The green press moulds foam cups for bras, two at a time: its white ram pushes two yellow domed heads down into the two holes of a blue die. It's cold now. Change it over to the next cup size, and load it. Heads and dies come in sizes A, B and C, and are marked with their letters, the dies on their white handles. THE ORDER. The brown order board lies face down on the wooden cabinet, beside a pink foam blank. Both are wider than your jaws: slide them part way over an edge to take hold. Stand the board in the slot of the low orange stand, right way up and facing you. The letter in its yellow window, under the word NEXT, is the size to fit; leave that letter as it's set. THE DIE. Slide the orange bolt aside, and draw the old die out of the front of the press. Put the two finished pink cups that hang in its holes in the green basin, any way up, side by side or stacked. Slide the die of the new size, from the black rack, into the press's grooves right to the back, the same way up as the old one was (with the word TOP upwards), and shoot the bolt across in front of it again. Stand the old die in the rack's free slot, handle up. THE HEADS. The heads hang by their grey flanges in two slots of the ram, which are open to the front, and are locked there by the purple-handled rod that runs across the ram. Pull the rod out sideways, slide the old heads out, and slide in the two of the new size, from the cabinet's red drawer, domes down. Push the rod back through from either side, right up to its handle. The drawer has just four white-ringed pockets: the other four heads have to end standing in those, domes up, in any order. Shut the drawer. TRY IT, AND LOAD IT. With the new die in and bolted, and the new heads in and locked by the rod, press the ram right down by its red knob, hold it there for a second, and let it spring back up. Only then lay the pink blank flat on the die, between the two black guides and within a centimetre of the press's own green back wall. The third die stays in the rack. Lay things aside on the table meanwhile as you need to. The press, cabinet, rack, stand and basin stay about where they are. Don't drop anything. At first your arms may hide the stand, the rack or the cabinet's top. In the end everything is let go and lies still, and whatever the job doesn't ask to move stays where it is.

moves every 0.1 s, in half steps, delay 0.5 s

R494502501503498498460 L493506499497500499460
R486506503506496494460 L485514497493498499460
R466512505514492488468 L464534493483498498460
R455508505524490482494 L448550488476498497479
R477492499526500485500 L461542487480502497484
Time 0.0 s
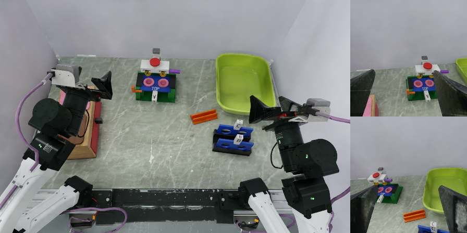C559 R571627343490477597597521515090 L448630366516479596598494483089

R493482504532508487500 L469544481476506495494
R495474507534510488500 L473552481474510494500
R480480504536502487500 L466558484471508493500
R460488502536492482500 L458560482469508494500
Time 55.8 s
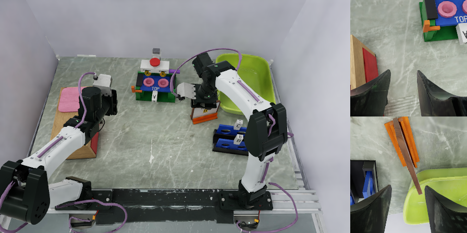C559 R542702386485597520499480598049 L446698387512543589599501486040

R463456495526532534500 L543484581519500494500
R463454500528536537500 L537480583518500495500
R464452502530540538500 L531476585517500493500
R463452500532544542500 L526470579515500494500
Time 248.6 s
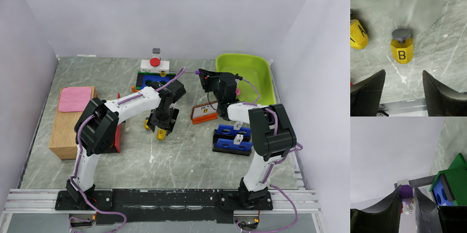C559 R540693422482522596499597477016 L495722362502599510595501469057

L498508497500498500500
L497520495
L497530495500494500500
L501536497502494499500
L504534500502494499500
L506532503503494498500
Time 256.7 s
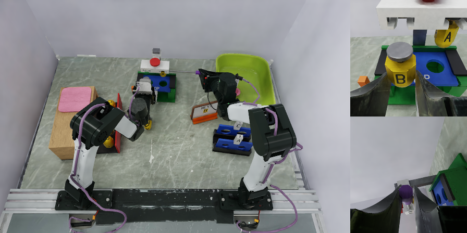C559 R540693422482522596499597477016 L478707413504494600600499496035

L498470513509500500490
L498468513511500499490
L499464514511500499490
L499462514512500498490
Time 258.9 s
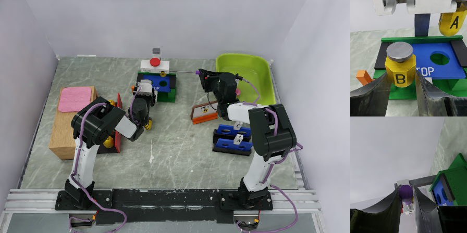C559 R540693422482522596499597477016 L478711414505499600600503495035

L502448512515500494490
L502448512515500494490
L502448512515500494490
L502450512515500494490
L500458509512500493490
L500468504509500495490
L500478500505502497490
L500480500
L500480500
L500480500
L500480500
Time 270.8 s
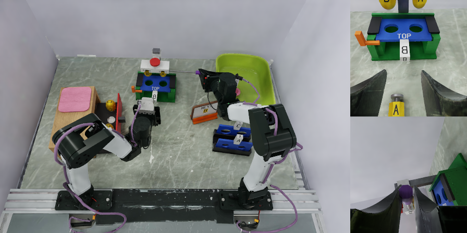C559 R540693422482522596499597477016 L484710386511509599599495490052

L459554463490490515500
L460552465493490516500
L463550466492490514500
L462554464493492516500
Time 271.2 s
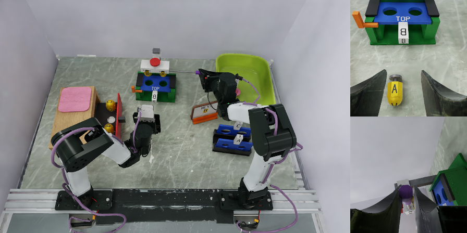C559 R540693422482522596499597477016 L484714379511514598599494490052

L460554465493492516500
L459552468493492516500
L463546470493492516500
L464540472493492513500
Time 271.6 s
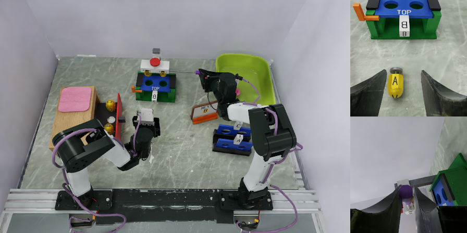C559 R540693422482522596499597477016 L484716376510515598599494491052

L463540475493492513500
L461540476493492516500
L462542477493492516500
L462542477493492516500
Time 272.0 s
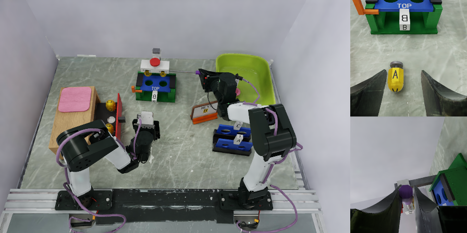C559 R540693422482522596499597477016 L483719374510515598599495491052

L462540477493492516500
L462540477493492516500
L462540477493492516500
L462540477493492516500
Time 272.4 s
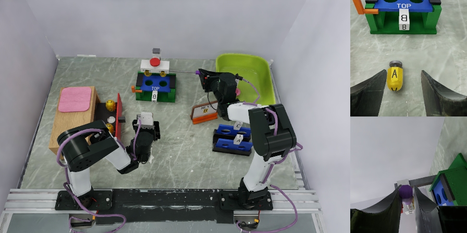C559 R540693422482522596499597477016 L483718374510515598599494491052

L462540477493492516500
L462540477493492516500
L462540477493492516500
L468534479493494516500
L480520488496496509500
L490508494498498505500
L494506497
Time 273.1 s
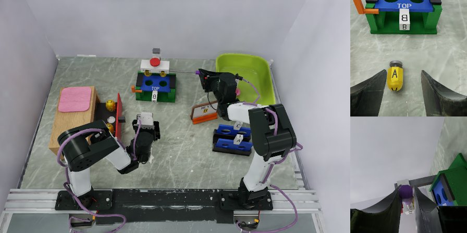C559 R540693422482522596499597477016 L483719374509515598599494492052

L494506497
L494506497
L496506497
L496506497
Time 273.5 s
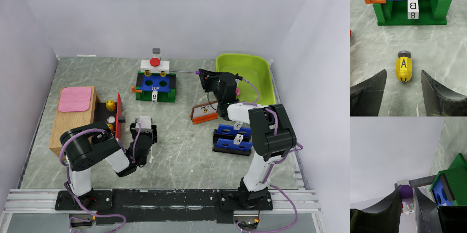C559 R540693422482522596499597477016 L479723371506518598600499494052

L496506497
L496504497
L496504497
L496504497
L496504497
L496504497
L496504497
L496504497
L496504497
L497502499
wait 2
L499504503
L500508504
L501518513
L505522522
L509522529
L514514533
L521502534505504493500
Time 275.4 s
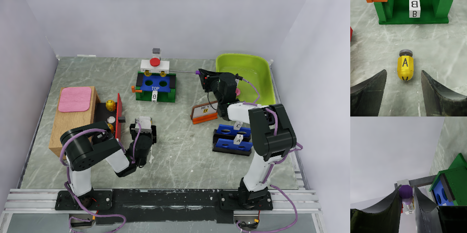C559 R540693422482522596499597477016 L479723371505518598600500495052

L522494527505506493500
L521494525505506493500
L518496524504506495500
L518502524504504495500
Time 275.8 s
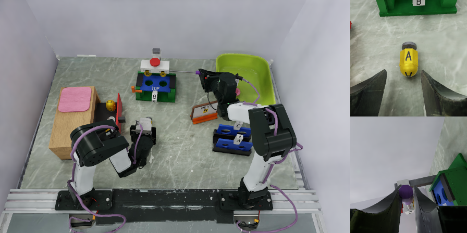C559 R540693422482522596499597477016 L477730372503521598600504496052

L517500523503504498500
L517496523504504495500
L515498519503506498500
L512498518
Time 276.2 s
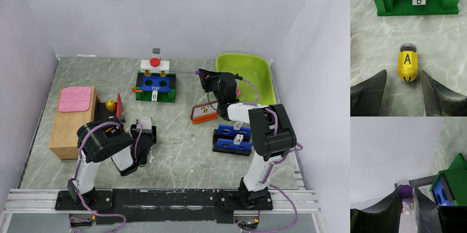C559 R540693422482522596499597477016 L478731374504520598600502496052

L513498516
L512498514
L513498511
L513498511
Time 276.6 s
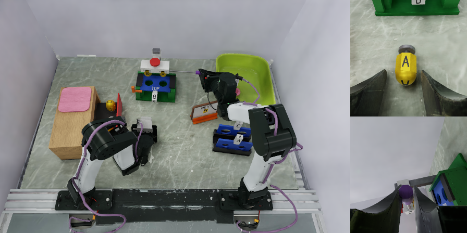C559 R540693422482522596499597477016 L478732376503519598600501496052

L513498511
L513498511
L513498511
L510498510
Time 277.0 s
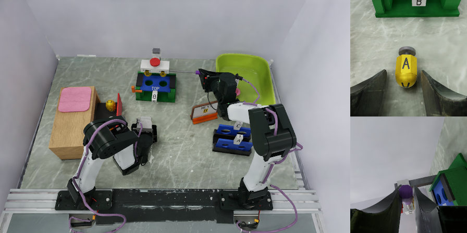C559 R540693422482522596499597477016 L478732376504518598600500496052

L506498506
hold
hold
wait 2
L500496500498498501460
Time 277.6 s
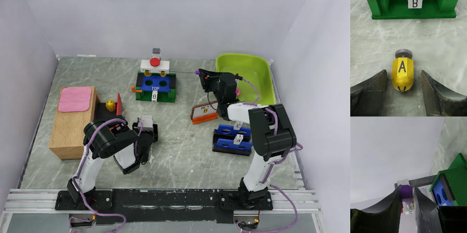C559 R540693422482522596499597477016 L480732378505518598600500494052

L500494500498498501460
L500482500496498500460
L500470500496500500471
L500452500491500500471
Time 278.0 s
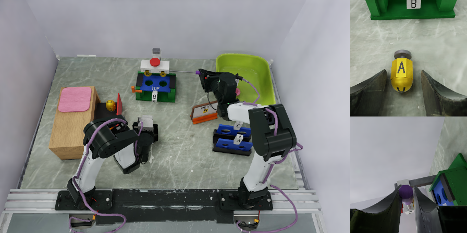C559 R540693422482522596499597477016 L480732378506518598600500494052

L501438502491500496471
L501430502490498494490
L503432501488498495490
L502440499485498497490
